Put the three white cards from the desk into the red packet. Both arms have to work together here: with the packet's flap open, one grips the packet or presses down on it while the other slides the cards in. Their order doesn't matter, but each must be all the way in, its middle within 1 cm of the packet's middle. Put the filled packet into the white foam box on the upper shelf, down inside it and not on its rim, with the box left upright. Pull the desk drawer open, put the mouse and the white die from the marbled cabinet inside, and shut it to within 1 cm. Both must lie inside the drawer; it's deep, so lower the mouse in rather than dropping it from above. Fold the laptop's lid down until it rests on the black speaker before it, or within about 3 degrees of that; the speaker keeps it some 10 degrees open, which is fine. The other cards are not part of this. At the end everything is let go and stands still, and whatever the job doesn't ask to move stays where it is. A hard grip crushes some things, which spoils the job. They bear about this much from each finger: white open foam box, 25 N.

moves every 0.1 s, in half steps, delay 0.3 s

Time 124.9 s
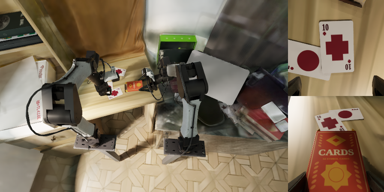C563 R494702371409540488489504599062 L451693361526596511543499410077

L497508495
L497508495
L498508497
L500508496
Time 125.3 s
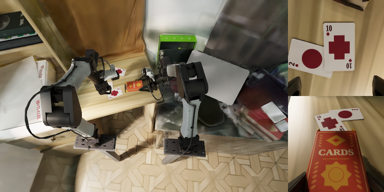C563 R494702371409540488489504599062 L451693361525596512544499410077

L500506496
L500506496
L500506496
L501506497
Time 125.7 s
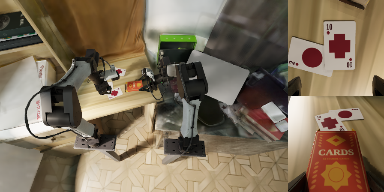C563 R494702371409540488489504599062 L451693361524596512544500410077

L501506497
L501506497
L501506497
L501506497
L501506497
L501504497
L501504497
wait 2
